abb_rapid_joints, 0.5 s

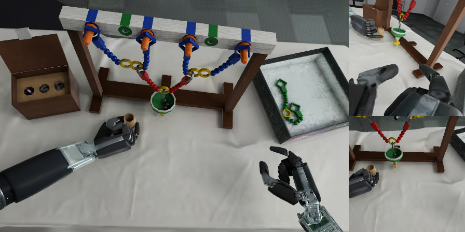R joints 8 -57 9 -118 -24 1 -15, 323 -263 147, 66 72 -21, 75 -61 25, 34, tips 9 14 127, 9 77 144, -2 35 87, -18 32 83, -36 29 82. L joints -60 37 -72 -68 -123 21 13, 456 75 29, 85 -46 -25, -48 -88 0, 29, tips -7 8 126, -5 68 144, 4 33 85, 21 31 80, 37 31 78. Camera 154 1 757, 40 -7 -91, -1 -100 7
T_ROB_R: MoveAbsJ [7.8,-57.4,8.6,-118.4,-24.0,1.1,-14.8], vmax, fine, tool0;
T_ROB_R: g_MoveTo 34.5;
T_ROB_R: Set_thumb [9.3,14.1,126.8];
T_ROB_R: Set_index [8.8,77.4,143.6];
T_ROB_R: Set_middle [-1.9,35.5,86.5];
T_ROB_R: Set_ring [-18.4,31.8,83.3];
T_ROB_R: Set_little [-35.8,29.4,82.0];
T_ROB_L: MoveAbsJ [-59.7,36.6,-72.1,-68.1,-122.9,21.5,12.9], vmax, fine, tool0;
T_ROB_L: g_MoveTo 28.8;
T_ROB_L: Set_thumb [-7.3,7.8,126.4];
T_ROB_L: Set_index [-5.0,67.8,144.0];
T_ROB_L: Set_middle [4.4,33.5,84.8];
T_ROB_L: Set_ring [20.6,31.1,80.5];
T_ROB_L: Set_little [37.1,31.1,77.8];

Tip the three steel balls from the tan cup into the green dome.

T_ROB_R: g_MoveTo 39.7;
T_ROB_R: Set_thumb [9.3,14.3,126.8];
T_ROB_R: Set_index [8.8,77.3,143.6];
T_ROB_R: Set_little [-35.8,29.5,81.9];
T_ROB_L: MoveAbsJ [-61.5,38.5,-76.7,-73.7,-138.9,20.0,-0.7], vmax, fine, tool0;
T_ROB_L: g_MoveTo 8.5;
T_ROB_L: Set_thumb [-7.3,7.5,126.3];
T_ROB_L: Set_index [-5.0,67.9,144.0];
T_ROB_L: Set_middle [4.4,33.5,84.6];
T_ROB_L: Set_little [37.1,31.2,77.7];
